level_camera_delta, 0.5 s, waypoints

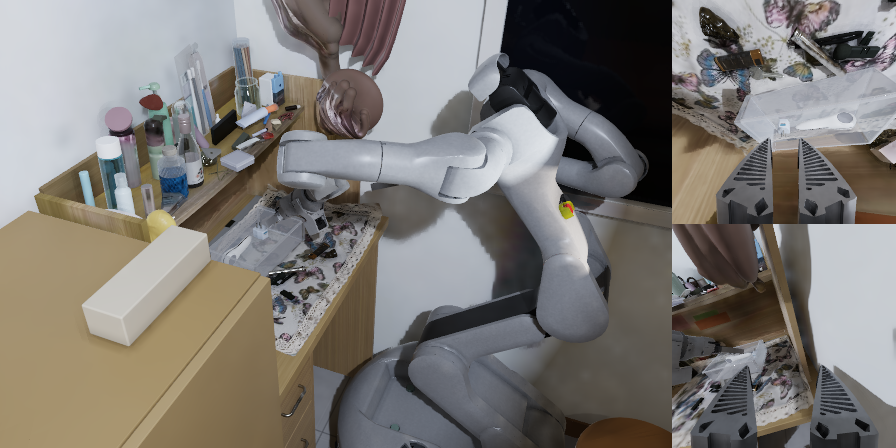R 141 916 1560, -85 41 34, 47 27 84, 118. L -172 981 1457, -48 70 53, -72 3 -69, 48. Camera 1090, 0 56 83, 100 0 0

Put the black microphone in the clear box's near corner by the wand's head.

L512493461500462479490
